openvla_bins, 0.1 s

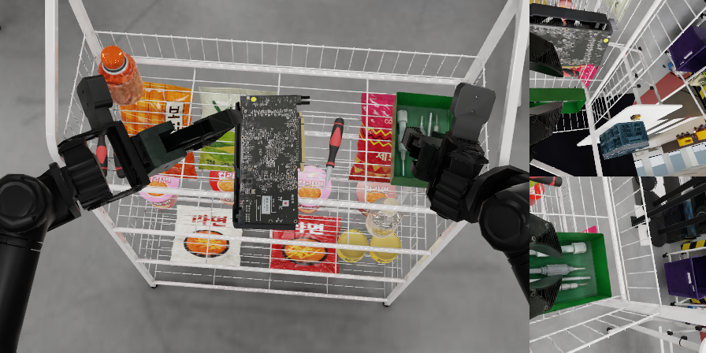R 271 -69 1112, 6 -33 94, 97 23 2, 23. L -50 -85 1025, 76 -34 56, 49 -27 -83, 30. Camera 1090, 0 -35 -94

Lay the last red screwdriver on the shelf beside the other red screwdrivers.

128 128 128 128 128 128 63 128 128 128 128 128 128 86
